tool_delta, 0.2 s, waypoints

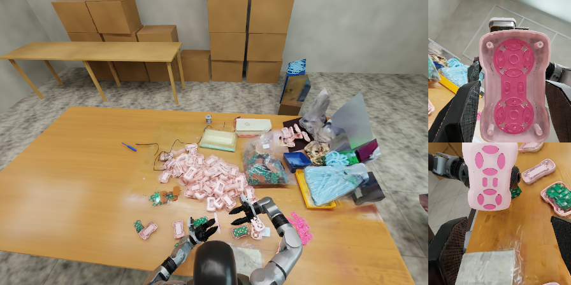R 55 868 344, -93 28 -22, -6 49 87, 65. L -25 866 321, 81 -45 38, 10 -53 -84, 48. Camera 1036, -2 72 69, 100 3 0

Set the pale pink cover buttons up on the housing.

R512495501501507507501 L500506506501509495457
